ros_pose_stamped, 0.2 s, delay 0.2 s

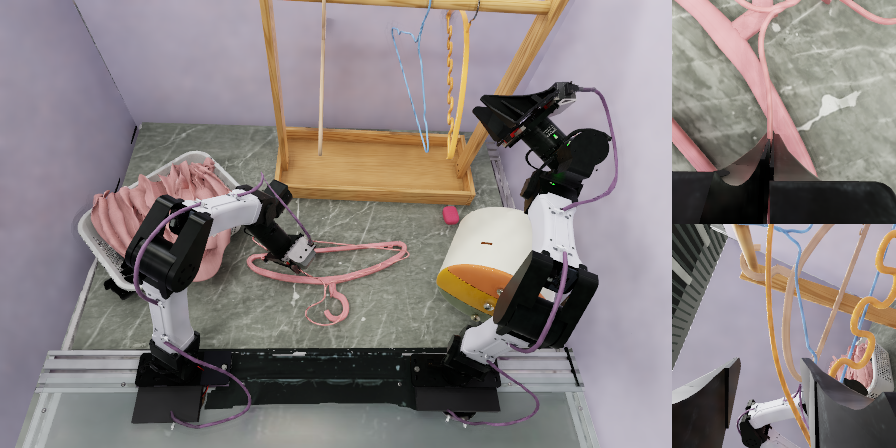R 392 -296 447, 71 66 24, 37 -5 -93, 47. L 235 63 44, -36 -61 -70, -84 54 -4, 3. Camera -186 10 966, 52 -4 -86, 0 -100 4
right_pose: {position: {x: 0.3924, y: -0.2956, z: 0.4474}, orientation: {x: -0.593, y: 0.161, z: -0.419, w: 0.669}}
right_gripper: {position: 0.0475}
left_pose: {position: {x: 0.2352, y: 0.0632, z: 0.0439}, orientation: {x: 0.434, y: -0.814, z: 0.202, w: 0.329}}
left_gripper: {position: 0.0025}

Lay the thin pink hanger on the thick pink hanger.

right_pose: {position: {x: 0.4041, y: -0.2986, z: 0.4601}, orientation: {x: -0.566, y: 0.175, z: -0.446, w: 0.671}}
right_gripper: {position: 0.0484}
left_pose: {position: {x: 0.2275, y: 0.0710, z: 0.0248}, orientation: {x: 0.448, y: -0.804, z: 0.173, w: 0.351}}
left_gripper: {position: 0.0000}
